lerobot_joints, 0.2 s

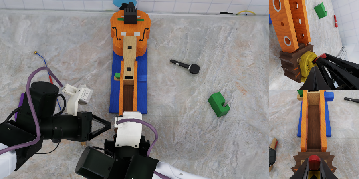R joints 71 100 70 -37 48 61, 248 11 139, 80 -1 -60, -2 -100 -1, 15. L joints -24 74 42 -10 43 -32, 258 64 155, 22 -84 -49, -31 -54 78, 0. Camera 1 8 841, 47 -2 -88, 1 -100 2
{"right_j1.pos": 70.6, "right_j2.pos": 99.5, "right_j3.pos": 70.5, "right_j4.pos": -37.1, "right_j5.pos": 48.0, "right_j6.pos": 60.6, "right_grip.pos": 16, "left_j1.pos": -24.4, "left_j2.pos": 74.4, "left_j3.pos": 41.9, "left_j4.pos": -10.0, "left_j5.pos": 43.2, "left_j6.pos": -32.2, "left_grip.pos": 0}

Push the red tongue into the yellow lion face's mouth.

{"right_j1.pos": 71.0, "right_j2.pos": 101.7, "right_j3.pos": 69.8, "right_j4.pos": -39.9, "right_j5.pos": 43.6, "right_j6.pos": 60.5, "right_grip.pos": 0, "left_j1.pos": -24.4, "left_j2.pos": 74.4, "left_j3.pos": 41.9, "left_j4.pos": -10.0, "left_j5.pos": 43.1, "left_j6.pos": -32.2, "left_grip.pos": 0}
